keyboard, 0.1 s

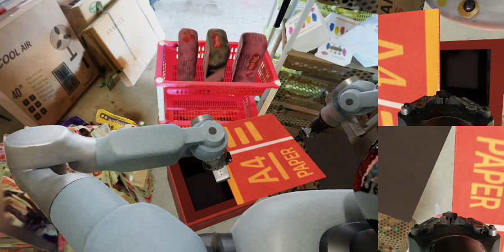R 459 728 464, -16 98 11, -90 -10 -42, 0. L 156 734 349, 28 94 21, -92 33 -23, 0. Camera 1227, 5 81 58, 100 -6 0

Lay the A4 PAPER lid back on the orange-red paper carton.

R> a14 f2 w1 L> a14 f2 j1
